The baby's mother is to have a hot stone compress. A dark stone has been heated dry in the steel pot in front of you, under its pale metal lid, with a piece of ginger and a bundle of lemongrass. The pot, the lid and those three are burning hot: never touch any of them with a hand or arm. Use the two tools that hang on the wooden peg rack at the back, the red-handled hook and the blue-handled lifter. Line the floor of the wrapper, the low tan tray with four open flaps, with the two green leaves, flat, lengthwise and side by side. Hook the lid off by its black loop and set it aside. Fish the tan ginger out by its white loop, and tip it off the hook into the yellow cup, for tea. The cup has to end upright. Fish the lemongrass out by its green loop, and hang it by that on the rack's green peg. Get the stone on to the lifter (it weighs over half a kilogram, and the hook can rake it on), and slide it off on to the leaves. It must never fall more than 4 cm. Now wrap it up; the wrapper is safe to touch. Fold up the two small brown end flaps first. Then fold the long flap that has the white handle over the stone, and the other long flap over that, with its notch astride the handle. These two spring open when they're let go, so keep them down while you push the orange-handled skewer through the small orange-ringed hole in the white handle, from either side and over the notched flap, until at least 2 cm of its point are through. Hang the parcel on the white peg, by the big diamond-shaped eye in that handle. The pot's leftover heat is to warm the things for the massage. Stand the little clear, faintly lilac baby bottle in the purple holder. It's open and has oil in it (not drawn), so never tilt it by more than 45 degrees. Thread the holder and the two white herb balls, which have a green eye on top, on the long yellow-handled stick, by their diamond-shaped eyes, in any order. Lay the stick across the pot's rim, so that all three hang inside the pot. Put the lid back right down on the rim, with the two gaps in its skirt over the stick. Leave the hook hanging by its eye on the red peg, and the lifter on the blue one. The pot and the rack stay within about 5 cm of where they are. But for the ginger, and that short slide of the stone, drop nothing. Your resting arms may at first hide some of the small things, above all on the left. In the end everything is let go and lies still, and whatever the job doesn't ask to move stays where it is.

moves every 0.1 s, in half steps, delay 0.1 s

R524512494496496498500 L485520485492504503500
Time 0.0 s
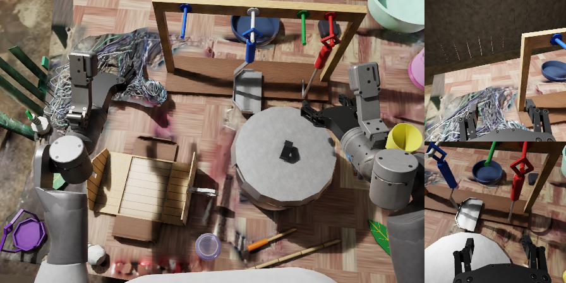C570 R559676338484558580598499520073e593665212 L448675361512526596599501487073e438672219

R547526489492494497500 L468540468484506505500
R589548477487492491500 L438568444475508508500
R606562468483488491500 L427584429467512510500
R613572450479486488500e607412460 L412586420463514513500
R606576436479486488500e595404459 L410578416463516513500
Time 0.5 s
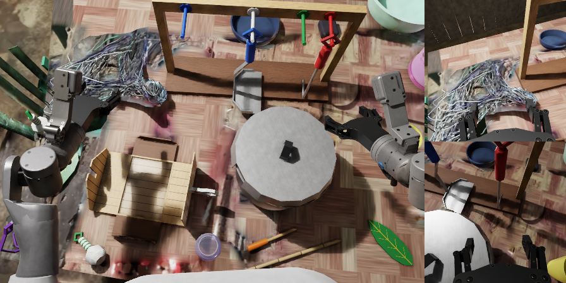C570 R574686332479566572596498529073e607655208 L437689350519545587597503477073e427669213

R594580421477484486500 L405578415461514515500
R586582409475484488500 L405580415459514515500
R581580408477484488500 L414582420463514513500
R583580408477484488500 L418582428467512510500
R581580406477484488500 L437584438471510508500
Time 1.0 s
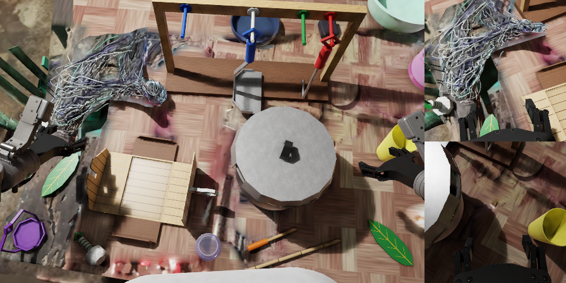C570 R596704313476580555590496544073e624634199 L415709329523573564593503463073e407658208

R581578406477484488500 L448584450477508508500
R569574407477484490500 L459582457480508505500
R560568409479486489500 L459580463482506505500
R542560411481488491500 L470562474486504505500
R528554412483490493500 L481544481490504503500
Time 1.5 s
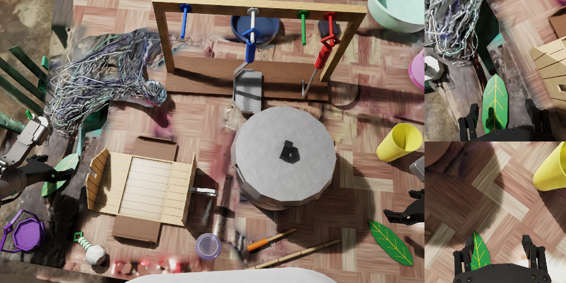C570 R613724288478591535581497558073e628622196 L403731316523586546590500456073e401653210

R516548413485490493500 L489520493
R510546413486490495500 L494506498
R505536433488492497500
R504526452492496497500
R502512478
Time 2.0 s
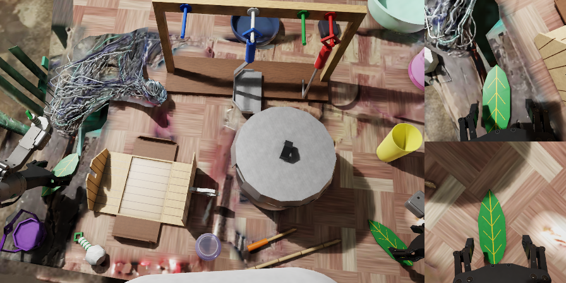C570 R616733271480595524577500564073e629618193 L402734316523587544589500455073e401652211

R501504490
hold
hold
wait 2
R494518504 L501516508500508500500
R489534509 L499532518500516502500
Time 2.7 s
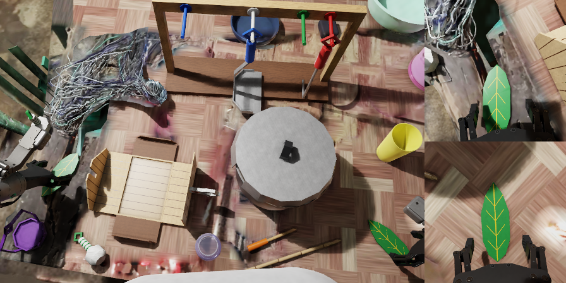C570 R616734270480595524577500564073e629619193 L402734316524587544588500453073e401653212

R489536511 L499532520500514502500
R493530511 L503528518500510500500
R495524508 L507524514
R496522506 L509520511
R498512506 L507510508
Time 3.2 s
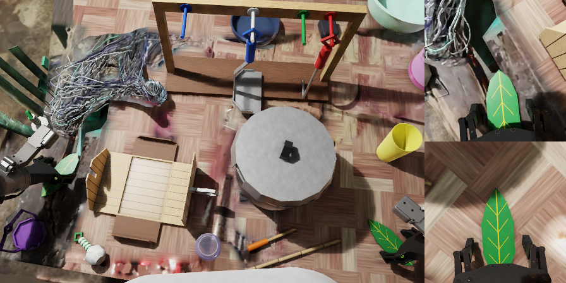C570 R613742271480595524577500564073e628624196 L402741320527587542584501445073e401653219

R500504504 L504504504
hold
hold
hold
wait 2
R500500498500498500460 L502500500500500500460
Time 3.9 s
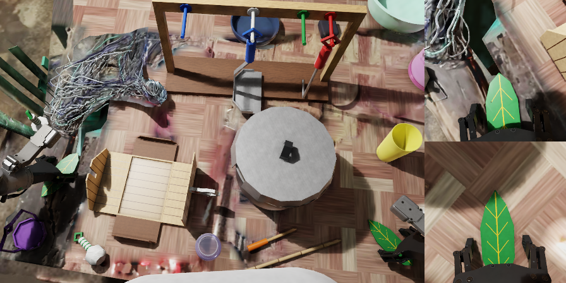C570 R613743272480595524577500564073e627625197 L403742320527587542584500445073e402654221

R500500498500498500460 L502500498500500500460
R502498498500500500460 L500500496500500500460
R502498500500500500460 L500502496500500500460
R502498500500500500460 L500502496500500500460
R502498500500500500460 L498502496500500500460
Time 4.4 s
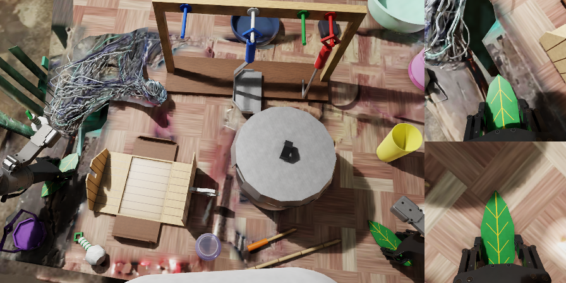C570 R613743272480595524576500565050e628624196 L403742321527586542584501445049e402654220

R500474500 L498480496
R496450500500500502490 L498460496
R474418500505498514490 L502438500504494498490
R455398493506498526490 L508428497508488495490
R440386496504500532490 L512422495512482495490
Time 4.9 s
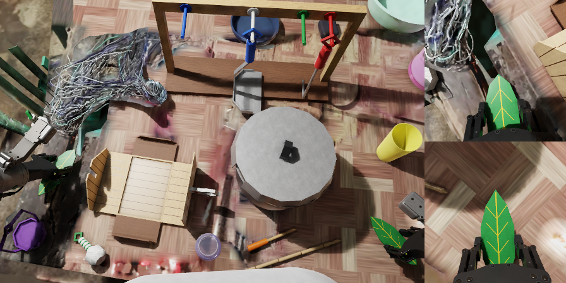C570 R608727272470592526576506565049e628618192 L404731321527585546586500449049e401653215

R428382501502502534490 L514418495514478495490
R413386512499502534490 L518420495514478495490
R405394519497502534490 L518424495514480493490
R394406528492504533490 L512444495510486495490
R386416532490504529490 L508462495506490498490
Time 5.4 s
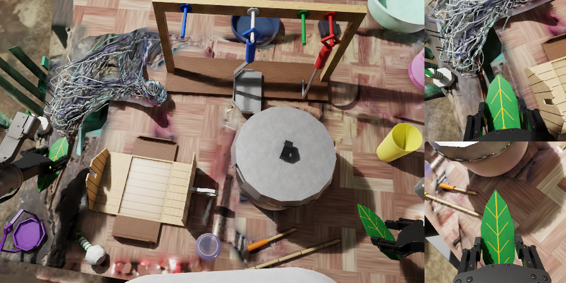C570 R588702274446581525573530562050e627614186 L408713320522578558593501464049e403654204

R374426535488502527490e504538534 L504480498502494498490
R368436536486504525490e505548546 L502492498
R364446538486506521490
R362454534485506519490
R358464533485506517490
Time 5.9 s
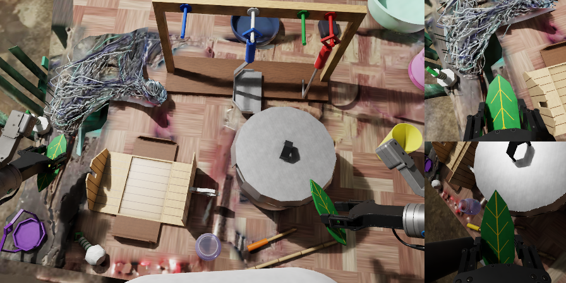C570 R556687282431570518568554549049e626625196 L408710320520577560595500468049e404655202

R354470535483508515490e456610577
R348478535485510511490e444604586
R348490529482510507490e443588596
R331500522480512505490e438576609
R327512521478516502490e424572614
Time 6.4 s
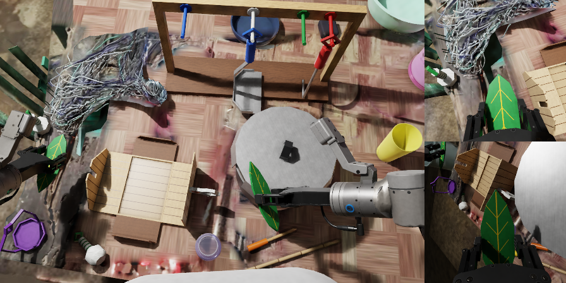C570 R520684290427567516568567530049e613650215 L408710320520577560595500468049e404655201

R330524512480516495490e401574600
R346530509485514493490
R358544508487518491490
R366558508489522487490
R378578505493524482490
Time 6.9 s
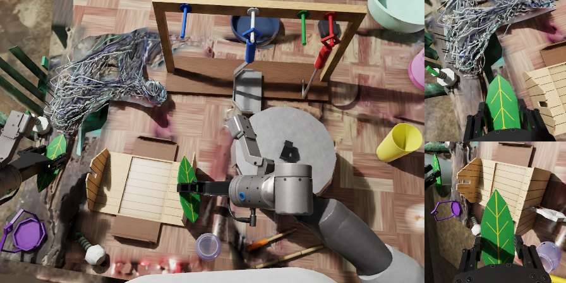C570 R483696295438576520578563506049e586665232 L408710320520577560595500468049e404655201

R390590506496526478490
R416608506500524474490
R436616509504522472490e411498523
R467604512504518476490e442492526
R483584517507512481490
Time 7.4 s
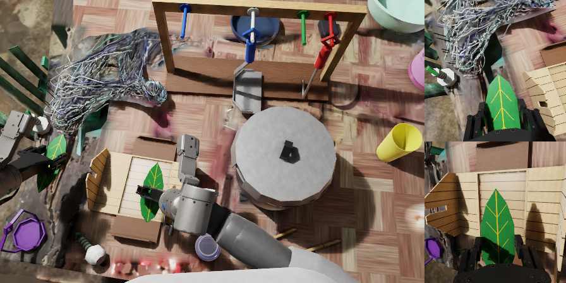C570 R464723298462586533589544488049e561669237 L408710320520577560595500468049e404655201

R498564522505508488490
R501550520502502494490
R506534526e502492530
R506528524e506490532
R505514518
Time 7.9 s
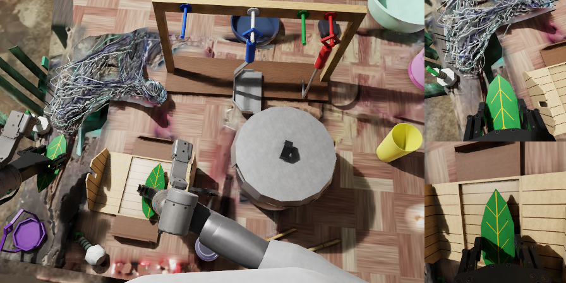C570 R464734303468588536591539486049e556667241 L408710320520577560595500468049e404655201

R504506506
hold
hold
R498506502
R494510502
R494506500
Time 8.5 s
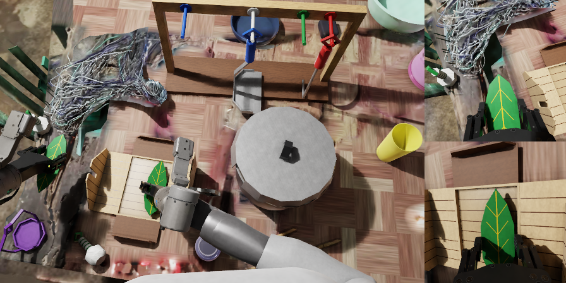C570 R465736305468588536591539486049e556666243 L408710320520577560595500468049e404655201

R498504498
R500502496
R500502496
R500502496
R500502496
R500502496
R500502496
R500502496
R500502498
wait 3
R500500498500500500514
R500498498500500500509
